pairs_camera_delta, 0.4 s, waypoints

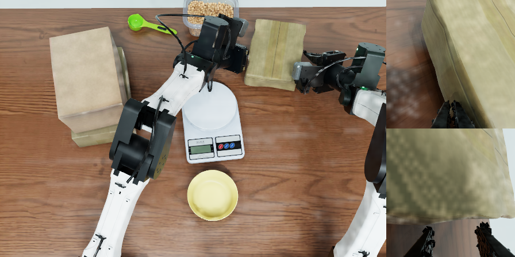R 301 -179 978, -47 -50 73, 6 -84 -54, 29. L 143 -205 998, 68 -24 70, 73 37 -58, 0. Camera 921, -2 -35 -94

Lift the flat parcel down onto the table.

R: position x=-29 y=+15 z=+46 rotation rx=-3.0 ry=-2.1 rz=-1.2 grip=-1 | L: position x=+27 y=+22 z=+22 rotation rx=-3.4 ry=+5.8 rz=+3.3
